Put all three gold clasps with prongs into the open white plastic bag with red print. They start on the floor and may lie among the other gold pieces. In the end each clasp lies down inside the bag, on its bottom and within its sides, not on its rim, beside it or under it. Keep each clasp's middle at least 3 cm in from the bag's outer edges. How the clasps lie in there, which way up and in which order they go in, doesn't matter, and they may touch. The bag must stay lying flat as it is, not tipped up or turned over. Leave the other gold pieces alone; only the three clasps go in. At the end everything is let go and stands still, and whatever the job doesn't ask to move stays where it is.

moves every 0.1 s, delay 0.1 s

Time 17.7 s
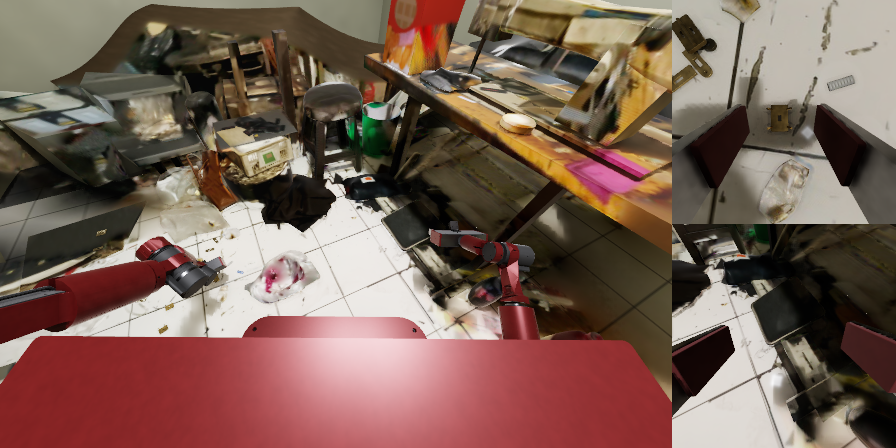C552 R607686387501569573600499500092e612653257 L355752371478592533583500555052e401617317 E500552

hold
hold
hold
L499501500
L499503500
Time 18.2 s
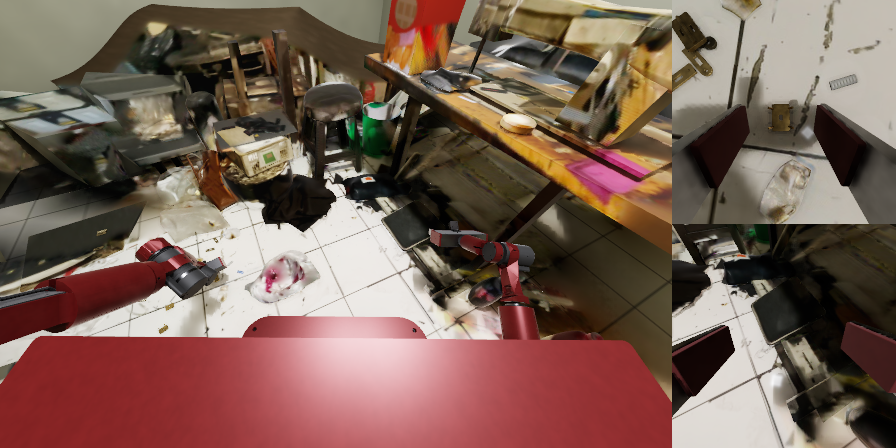C552 R607686387501569573600499500092e612653257 L355752371478592533583500555052e401617317 E500552

L500503500
L499503500
L499503500
L499503500
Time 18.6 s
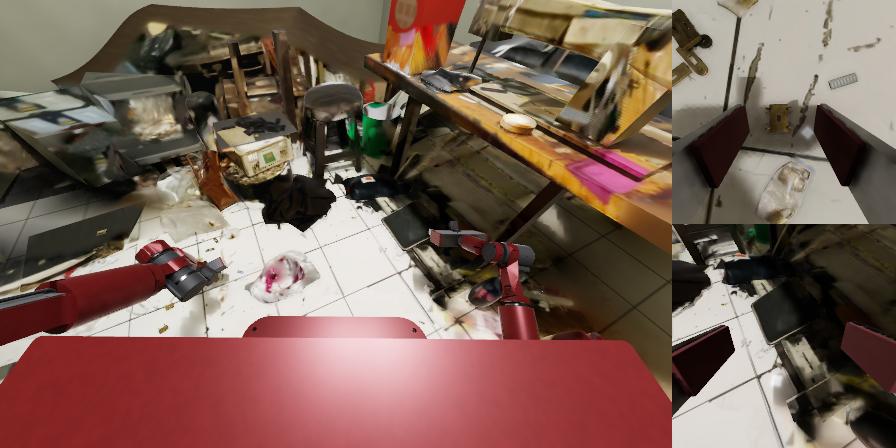C552 R607686387501569573600499500092e612653257 L356753372479592533583500555052e401619316 E500552

L500503500
L500503500
L499503500500499500500
L499503500
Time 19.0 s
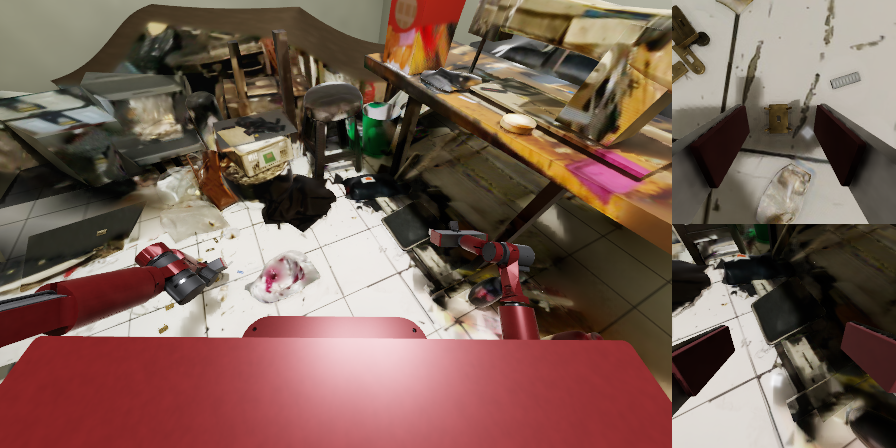C552 R607686387501569573600499500092e612653257 L356754372479592533583500555052e400620315 E500552

L499504500
L499504500
L499503499
L500502500
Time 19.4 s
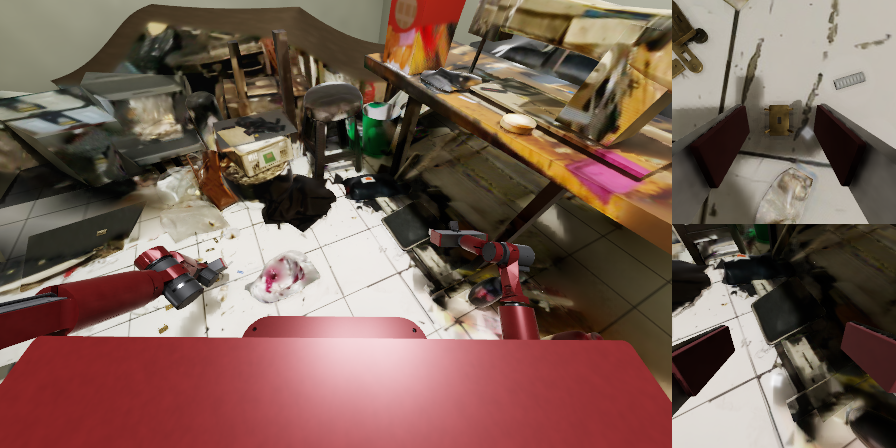C552 R607686387501569573600499500092e612653257 L355756372478592533583500556052e399622314 E500552

L500503500
L499503500
L499503500
L500504500
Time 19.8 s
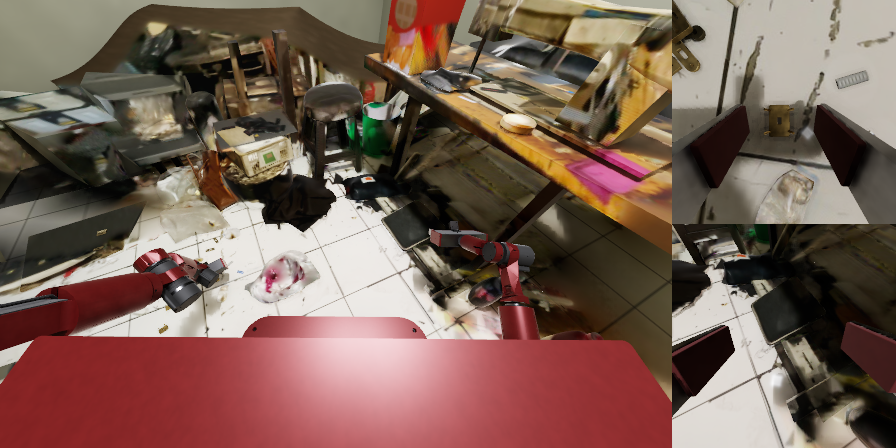C552 R607686387501569573600499500092e612653257 L355757372478592533583500556052e398623313 E500552

L499504499
L499503499499500499500
L499502500
L499503499
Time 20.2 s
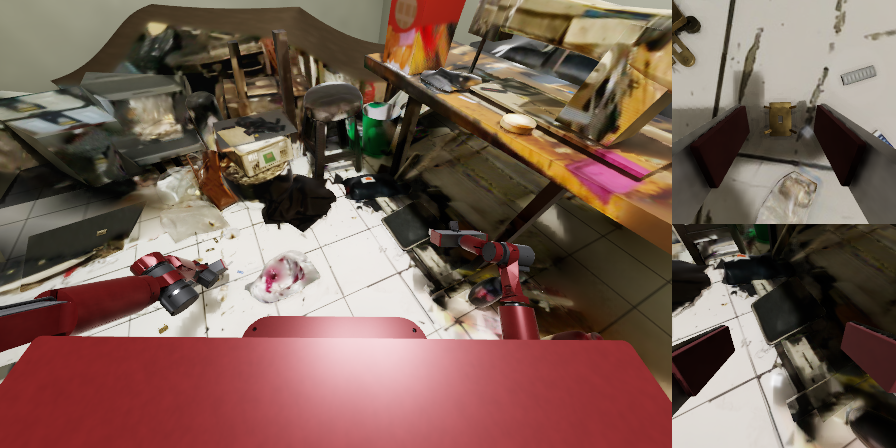C552 R607686387501569573600499500092e612653257 L355758372479592532583499556052e396624311 E500552

L499503500
L499503500
L499503500
L499504500
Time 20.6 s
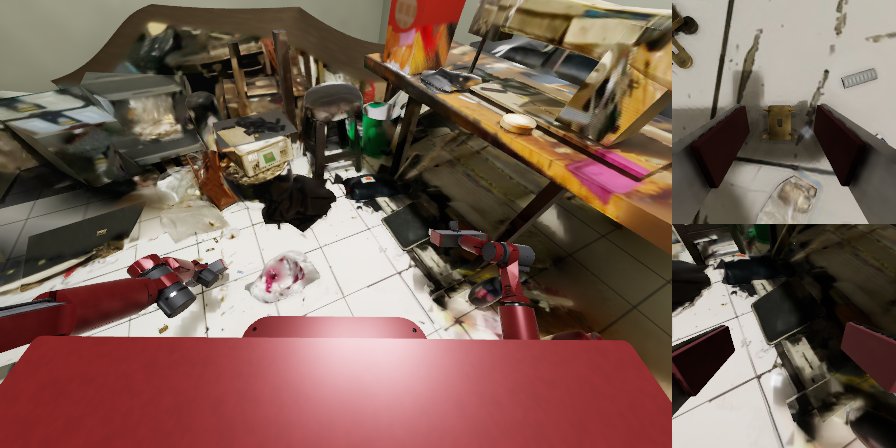C552 R607686387501569573600499500092e612653257 L355759372479592532583499556052e394625310 E500552

L499504500
L499503499
L500502499
L500503500
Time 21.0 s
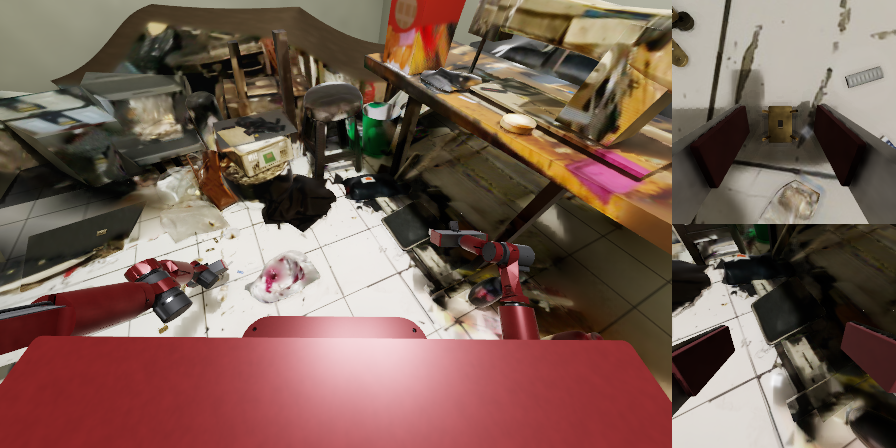C552 R607686387501569573600499500092e612653257 L355760372479592532583499556052e392627308 E500552

L500503500
L500503500
L500503500
L500502499
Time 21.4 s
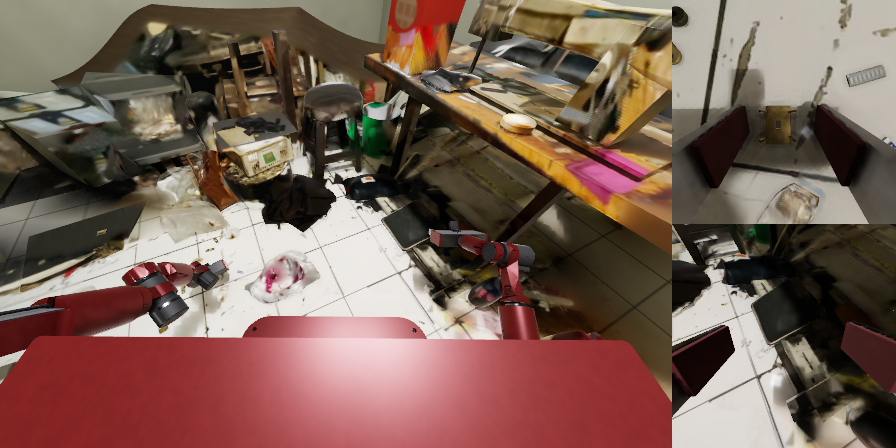C552 R607686387501569573600499500092e612653257 L355761372479592532583499556052e391629307 E500552

L499502499
L501503501
L500502500
L499502499
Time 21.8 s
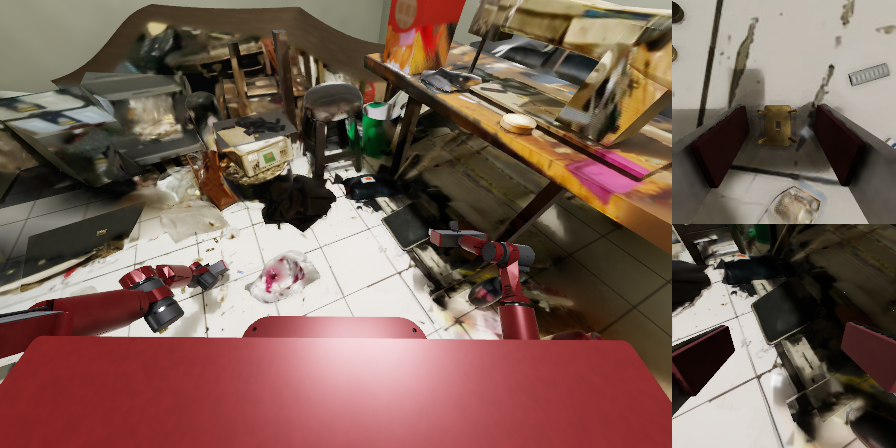C552 R607686387501569573600499500092e612653257 L355762373480592532583499556052e389630305 E500552

L500502500
L499503499
L499503499
L500503499
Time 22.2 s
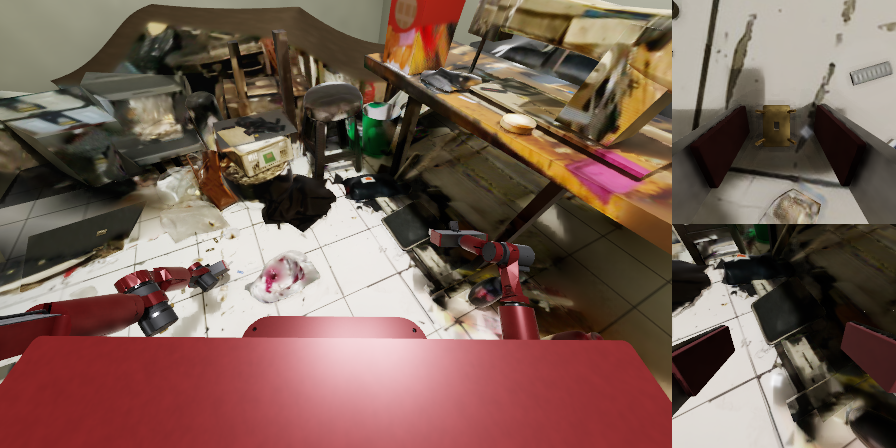C552 R607686387501569573600499500092e612653257 L355763373480592532583499556052e386631303 E500552

L499503499
L499503499
L500500500
L500500500
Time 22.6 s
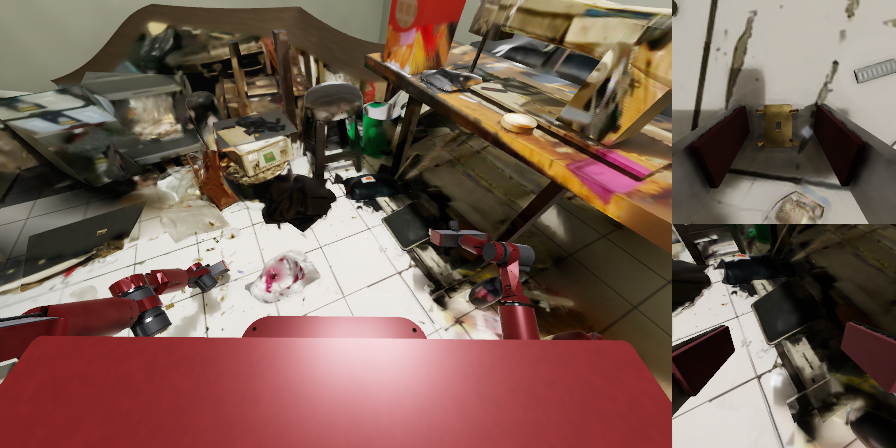C552 R607686387501569573600499500092e612653257 L356763373480592532583499556052e383632301 E500552

L497501498
hold
hold
hold
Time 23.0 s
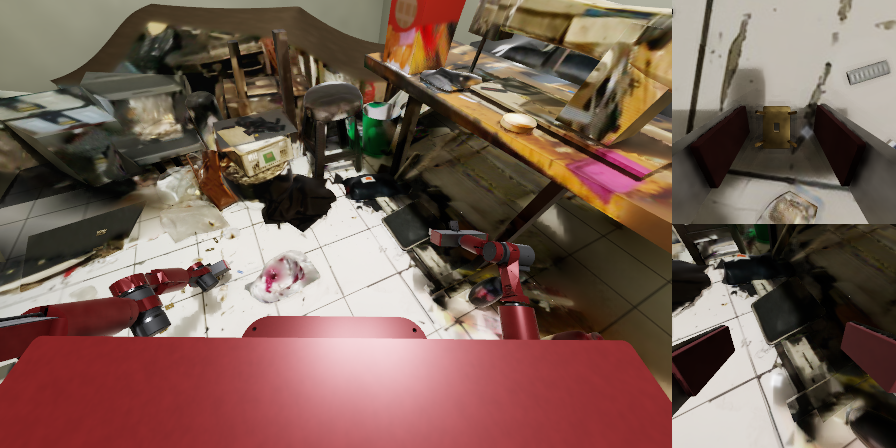C552 R607686387501569573600499500092e612653257 L356762373479592532583499556052e383632301 E500552

hold
L500500500500500499463
L501500500500500499463
L500501500501500500486
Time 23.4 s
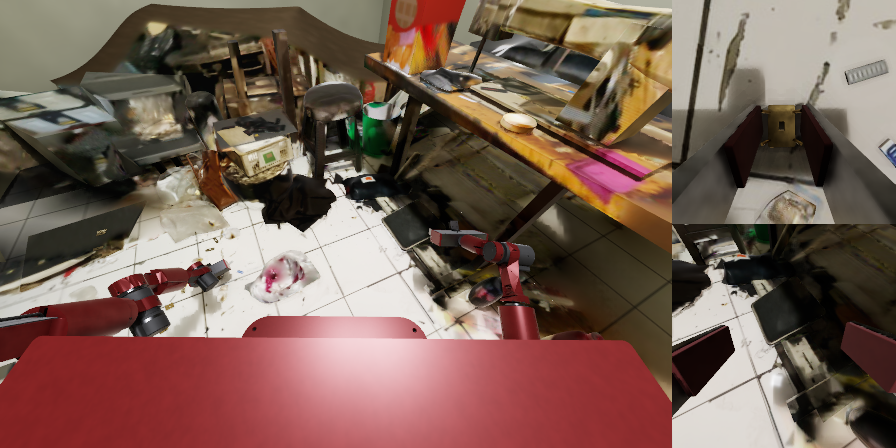C552 R607686387501569573600499500092e612653257 L356762373480593532583499556030e383632301 E500552

L500501500501500500486
L500500499500500500486
hold
L502500502e493502496
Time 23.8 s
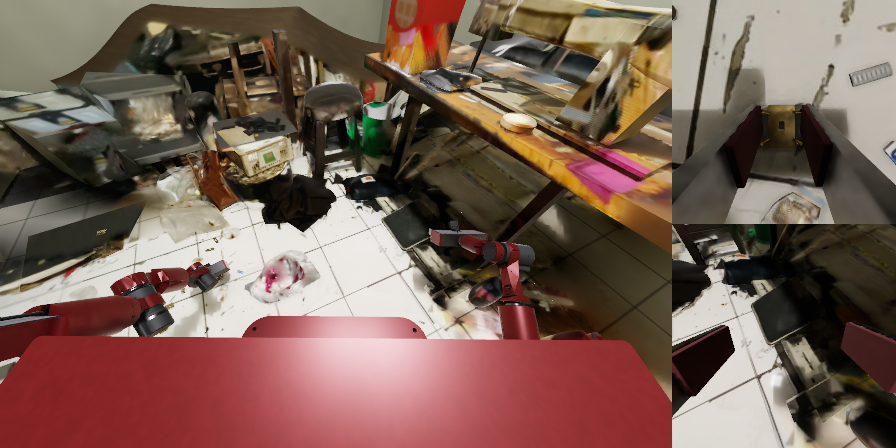C552 R607686387501569573600499500092e612653257 L355762373480592532583499556030e384632302 E500552

Le488503494
hold
hold
hold
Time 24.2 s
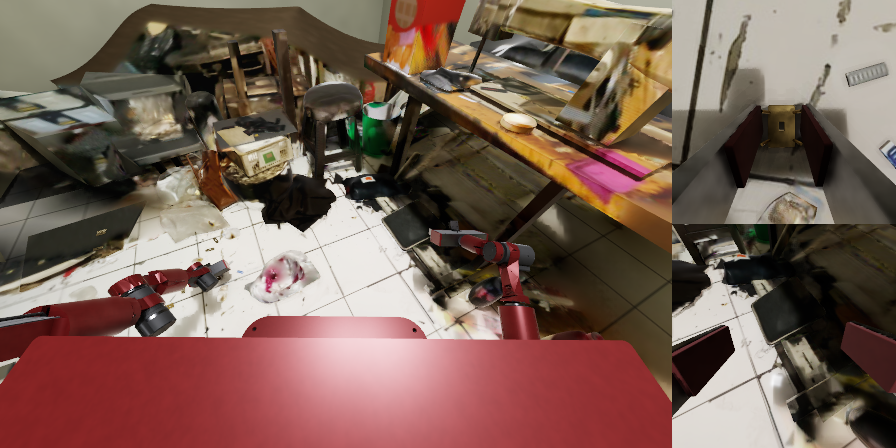C552 R607686387501569573600499500092e612653257 L356762374480592533583498556030e384632301 E500552

hold
hold
hold
hold
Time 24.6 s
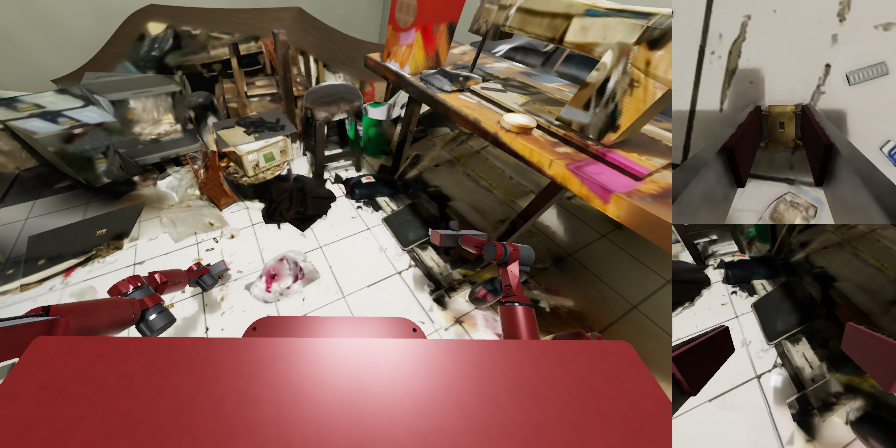C552 R607686387501569573600499500092e612653257 L356762373480592533583499556030e383633301 E500552

hold
hold
L497488504
L500482500
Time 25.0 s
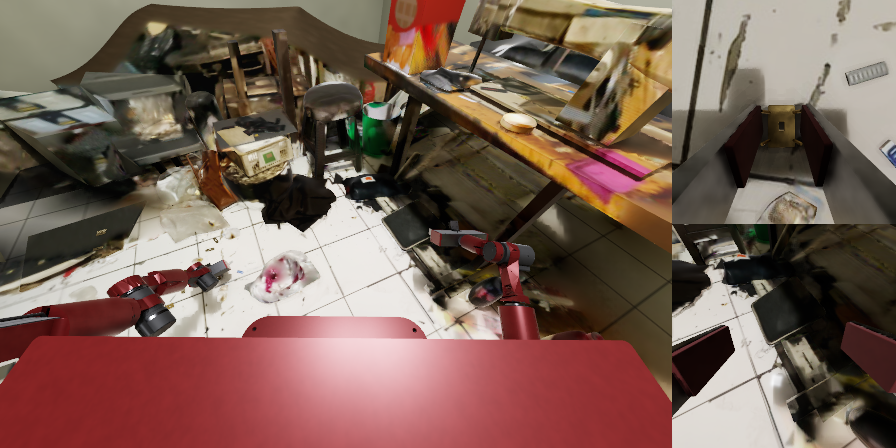C552 R607686387501569573600499500092e612653257 L354762372479592532583499556030e385631303 E500552

L506472498
L507460506
L502457503
L500457503
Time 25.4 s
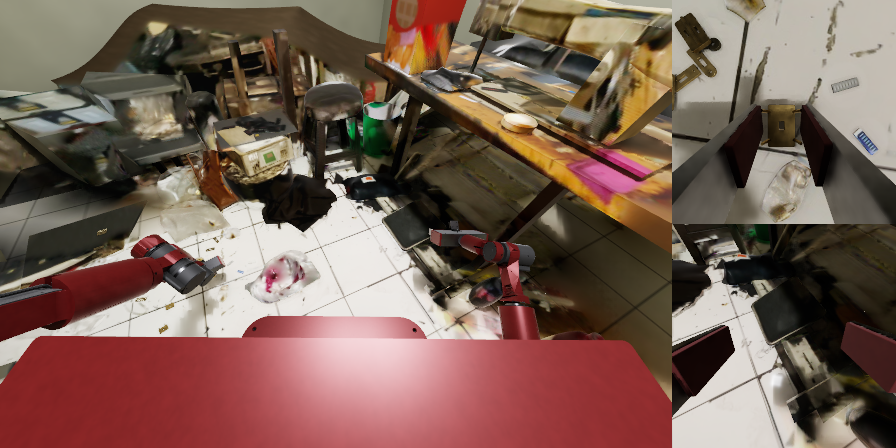C552 R607686387501569573600499500092e612653257 L355749372479592532583499556030e400614319 E500552

L501457505
L501475505
L500492506
hold
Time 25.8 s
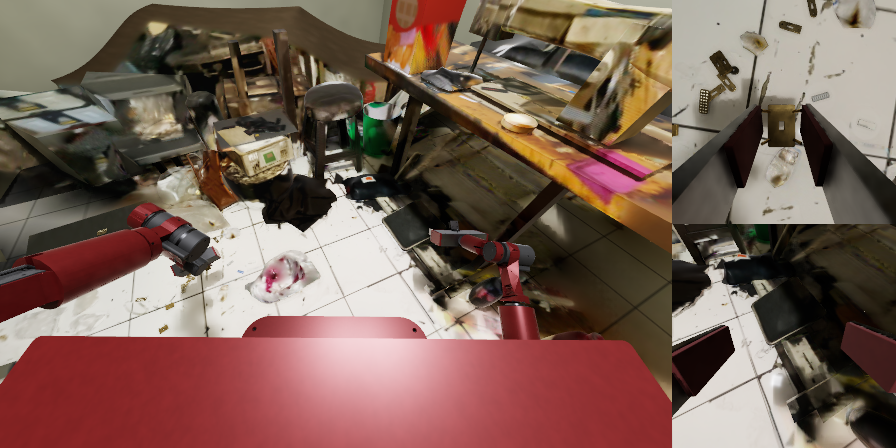C552 R607686387501569573600499500092e612653257 L355735374479592533583499556030e405599327 E500552

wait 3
L517502505499509501490e509502499
L564510512498531502490e534507495
L625517513497555502490e562512487
L667517501498569501490e578511479
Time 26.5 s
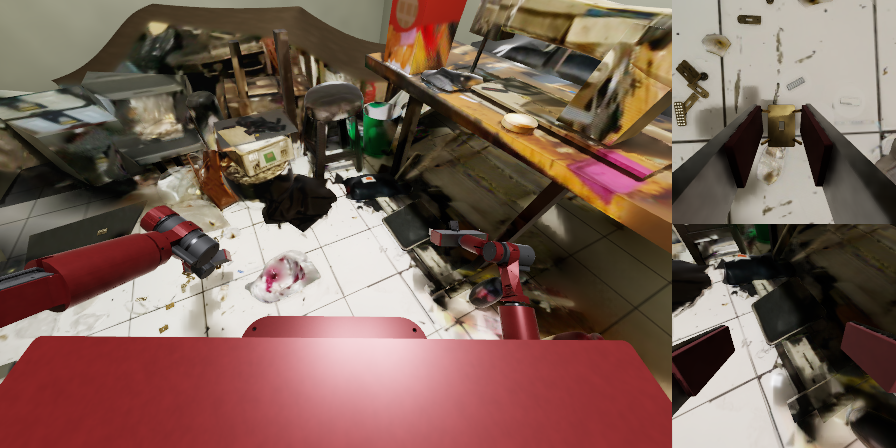C552 R607686387501569573600499500092e612653257 L366737376484592535593501538030e411600326 E500552

L609510495499542500490e549506485
L608504484500538498490e546502483
L632500474501551497490e555500476
L605498474501537496490e542499480
